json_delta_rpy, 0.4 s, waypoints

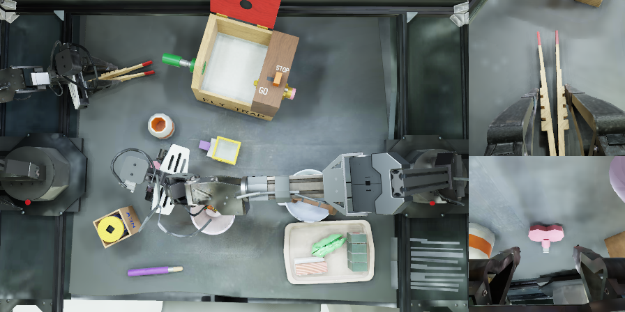R 3 187 51, 16 54 -83, -96 30 0, 64. L 249 301 24, 21 -82 -53, -97 -26 1, 27. Camera -8 -1 910, 6 0 -100, 1 -100 0

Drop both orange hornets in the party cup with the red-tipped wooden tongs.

{"right": {"position": {"x": 2.9, "y": 7.9, "z": -26.8}, "rotation": {"roll": -1.1, "pitch": 0.1, "yaw": 0.0}, "grip": 1.00}, "left": {"grip": 0.37}}
